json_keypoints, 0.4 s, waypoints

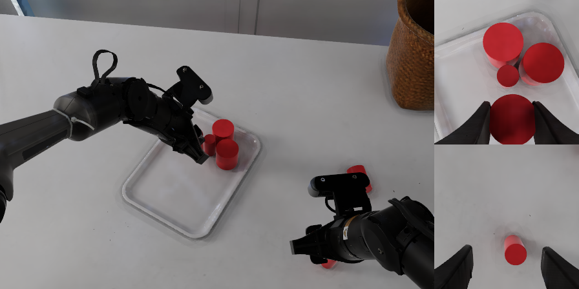R 236 -187 98, 27 7 -96, 26 -97 1, 58. L 406 66 100, 34 -36 -87, -73 -69 0, 34. Camera 0 -29 730, 53 7 -85, 13 -99 0
{"right": {"points": [203.2, -194.7, 213.0, 225.6, -149.1, 97.6, 245.8, -224.2, 98.0]}, "left": {"points": [365.2, 109.5, 204.0, 386.4, 47.8, 99.7, 425.6, 85.1, 99.7]}}

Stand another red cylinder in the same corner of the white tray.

{"right": {"points": [192.7, -207.4, 213.3, 214.1, -162.8, 97.2, 231.6, -239.1, 97.5]}, "left": {"points": [354.6, 102.3, 206.9, 379.3, 43.4, 103.1, 410.4, 72.4, 102.8]}}
